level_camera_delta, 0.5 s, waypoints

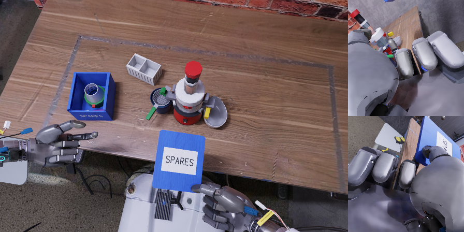R 44 587 49, -95 -11 28, 10 -99 -6, 5, tips -44 -156 224, -43 -166 226, -20 -138 138, 3 -141 131, 16 -149 122. L -223 589 189, 91 -42 8, 42 88 -22, 35, tips -71 149 212, -70 193 214, -36 150 119, -14 155 117, 2 161 108. Camera 810, 0 93 36, 100 0 0

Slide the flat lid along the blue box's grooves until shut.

R449491537502496503495t500500500i500500500r500500500 L498491501510502518499l500500500
